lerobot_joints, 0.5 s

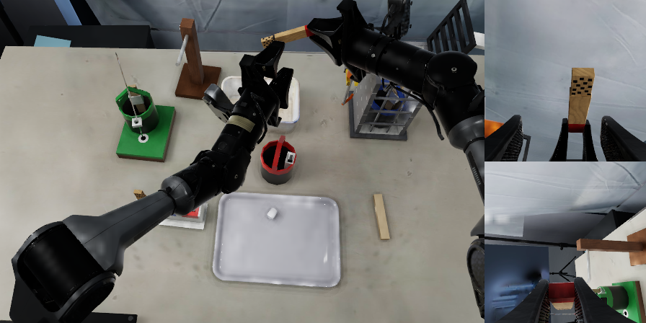R joints 8 106 -90 79 40 -6, 493 -81 340, 64 73 -25, -3 -31 -95, 17. L joints -43 107 -71 -28 -37 -84, 454 -21 306, 90 -42 8, 5 29 96, 58. Camera -3 4 850, 44 5 -90, 5 -100 -3
{"right_j1.pos": 8.3, "right_j2.pos": 105.6, "right_j3.pos": -90.1, "right_j4.pos": 79.0, "right_j5.pos": 40.2, "right_j6.pos": -6.3, "right_grip.pos": 17, "left_j1.pos": -43.4, "left_j2.pos": 106.7, "left_j3.pos": -70.7, "left_j4.pos": -28.0, "left_j5.pos": -37.1, "left_j6.pos": -84.2, "left_grip.pos": 58}

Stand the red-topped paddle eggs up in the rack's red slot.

{"right_j1.pos": 8.6, "right_j2.pos": 106.0, "right_j3.pos": -90.0, "right_j4.pos": 79.6, "right_j5.pos": 39.4, "right_j6.pos": -7.0, "right_grip.pos": 0, "left_j1.pos": -43.2, "left_j2.pos": 106.4, "left_j3.pos": -71.9, "left_j4.pos": -28.3, "left_j5.pos": -37.5, "left_j6.pos": -83.7, "left_grip.pos": 58}
